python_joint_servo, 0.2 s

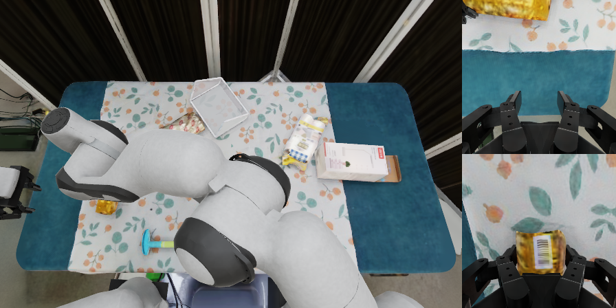R joints 41 58 24 -72 -25 125 28, 399 385 28, 0 0 -100, -6 -100 0, 61. L joints 21 -11 29 -155 10 145 85, 260 552 136, -1 0 -100, -100 -4 1, 50. Camera 151 -12 834, 37 2 -93, 6 -100 1
right.servo_j([0.718, 1.015, 0.423, -1.249, -0.440, 2.177, 0.488])
right.gripper.move(0.061)
left.servo_j([0.375, -0.196, 0.505, -2.708, 0.171, 2.524, 1.478])
left.gripper.move(0.050)

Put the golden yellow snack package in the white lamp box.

right.servo_j([0.706, 0.941, 0.441, -1.271, -0.418, 2.122, 0.478])
right.gripper.move(0.060)
